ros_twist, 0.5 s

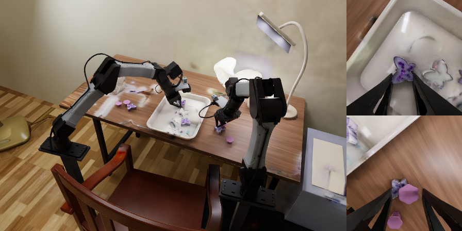R 321 -254 44, 18 22 -96, 77 -64 0, 59. L 428 -7 25, 24 -40 -89, -86 -51 -1, 42. Camera -608 -261 872, 72 20 -66, 27 -96 2

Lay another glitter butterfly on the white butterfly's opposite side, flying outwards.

right_twist: {linear: {x: 0.005, y: -0.005, z: -0.003}, angular: {x: 0.00, y: 0.00, z: -0.03}}
right_gripper: {position: 0.056}
left_twist: {linear: {x: 0.007, y: 0.005, z: 0.005}, angular: {x: -0.01, y: -0.02, z: 0.00}}
left_gripper: {position: 0.033}
